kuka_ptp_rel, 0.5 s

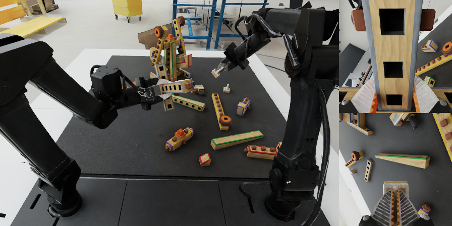R joints 4 116 106 -60 -32 36, 466 -195 220, 31 54 -79, -41 -67 -62, 5. L joints -25 86 23 64 38 59, 290 23 237, 43 -90 0, -47 -23 -85, 31. Camera -218 11 557, 77 0 -64, 1 -100 1

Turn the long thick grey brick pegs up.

R: PTP_REL {A1 -2.22, A2 6.40, A3 6.68, A4 -1.98, A5 12.30, A6 -3.06}
R: GRIP(0.0)
L: PTP_REL {A1 0.01, A2 0.20, A3 -0.01, A4 0.06, A5 -0.05, A6 -0.11}
L: GRIP(19.5)
